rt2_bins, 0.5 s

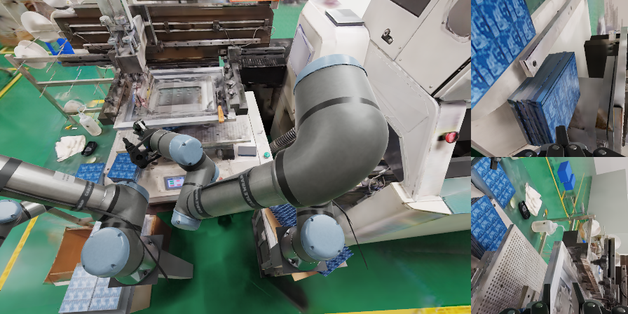R 373 276 471, 58 70 -43, 34 27 90, 24. L 351 648 159, 74 -51 -44, 37 -25 90, 0. Camera -92 -32 998, 55 -6 -83, -7 -100 2

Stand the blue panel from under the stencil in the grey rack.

0 192 126 37 114 130 73 185 128 128 128 128 128 128 255
